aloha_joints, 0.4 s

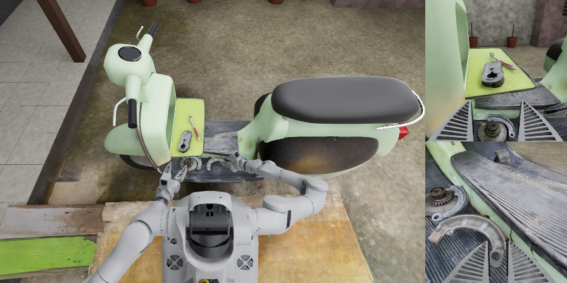R joints -6 -64 -84 -107 61 -18 -3, 527 -92 59, 50 51 -70, 71 -71 -1, 28. L joints 122 38 -11 -162 -30 16 21, 368 171 306, 91 -21 -35, -21 -98 2, 75. Camera -185 -4 1423, 54 -1 -84, -1 -100 1
[2.132, 0.662, -0.183, -2.822, -0.518, 0.277, 0.373, 0.62, -0.103, -1.113, -1.467, -1.861, 1.073, -0.306, -0.060, 0.23]

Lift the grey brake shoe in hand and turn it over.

[2.132, 0.662, -0.183, -2.822, -0.518, 0.277, 0.373, 0.62, -0.134, -1.137, -1.399, -1.905, 1.074, -0.352, -0.062, 0.00]
